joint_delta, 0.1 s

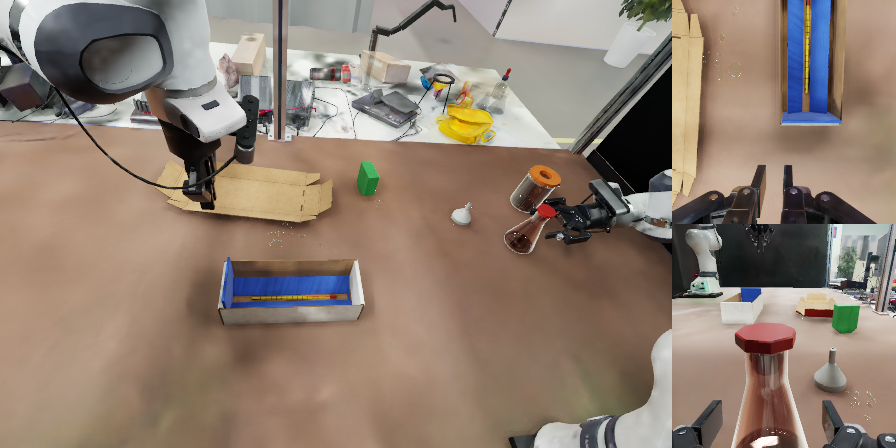R joints 100 -83 -121 -77 0 88 -122, 529 -706 87, 0 97 -23, 100 0 1, 81. L joints -27 6 -18 -114 3 119 45, 418 129 279, 0 0 -100, -100 1 0, 18. Camera 3 2 717, 63 -16 -76, -9 -99 13

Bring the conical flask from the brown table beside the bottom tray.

R493519494465496523502500 L500500500500500500500501
